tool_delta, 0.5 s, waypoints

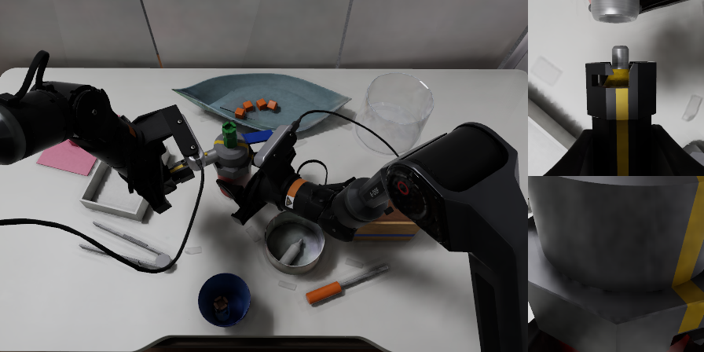R -53 649 365, -77 34 53, 56 -1 83, 62. L -158 575 309, 23 96 13, 48 0 -88, 28. Camera 706, 0 88 48, 100 0 0

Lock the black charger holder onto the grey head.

R500500500500500500490 L512497499499500501490
